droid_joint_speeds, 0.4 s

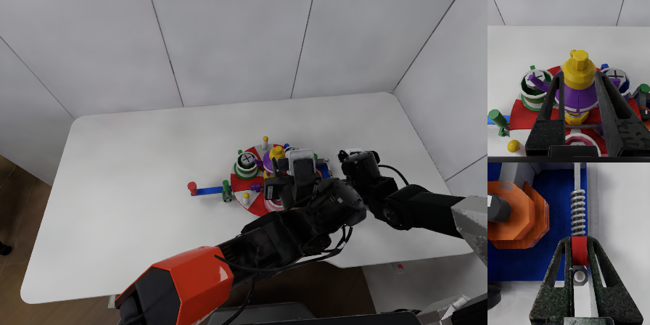R joints 22 99 -46 -2 -11 18, 351 -223 65, 61 2 -79, 3 -100 0, 9. L joints -65 124 -102 12 66 -31, 334 -47 226, 96 6 -26, 6 -100 -2, 23. Camera 73 61 688, 51 -5 -86, -9 -100 0

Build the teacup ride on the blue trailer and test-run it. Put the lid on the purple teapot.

[0.01, -0.01, -0.01, 0.02, 0.01, 0.01, 0.76, 0.00, 0.00, 0.00, 0.00, 0.00, 0.00, 0.76]
